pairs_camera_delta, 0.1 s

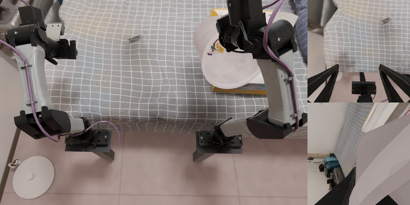R 229 -243 649, 0 -47 88, 44 79 42, 10. L -354 -195 782, 0 -7 100, 100 -1 0, 90. Camera 1470, 0 -39 -92

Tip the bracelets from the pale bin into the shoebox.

R: position x=+48 y=-27 z=-47 rotation rx=+11.4 ry=+2.0 rz=+7.8 grip=-10
